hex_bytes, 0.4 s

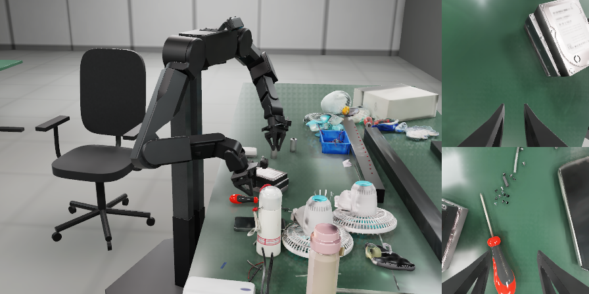R 114 746 1599, 44 90 5, -28 19 -94, 53. L 238 718 1953, 3 83 -56, -87 -25 -42, 23. Base. Camera 828, 0 34 94, 100 0 0

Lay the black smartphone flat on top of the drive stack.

87AA3F8207B77CD69B4506776E26CE80A81D951AE2800800800
